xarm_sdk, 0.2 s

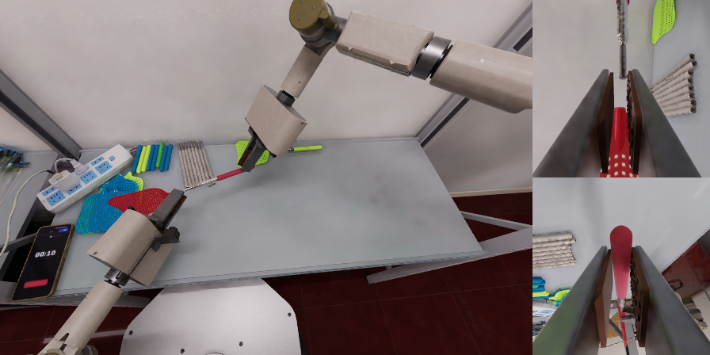R 496 -142 126, -34 50 -80, -93 -32 19, 11. L 425 11 117, 90 -42 -13, -17 -5 -98, 8. Camera 200 -140 551, 51 -9 -85, -10 -99 5
right.set_servo_cartesian([496.2, -142.0, 126.1, 166.7, 34.8, -78.4])
right.set_gripper_position(110)
left.set_servo_cartesian([425.2, 11.2, 116.6, -97.4, -6.8, -114.5])
left.set_gripper_position(78)

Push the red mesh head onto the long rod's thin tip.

right.set_servo_cartesian([496.4, -142.0, 126.1, 166.7, 34.8, -78.4])
right.set_gripper_position(0)
left.set_servo_cartesian([430.1, -0.5, 114.7, -97.4, -6.8, -115.5])
left.set_gripper_position(0)
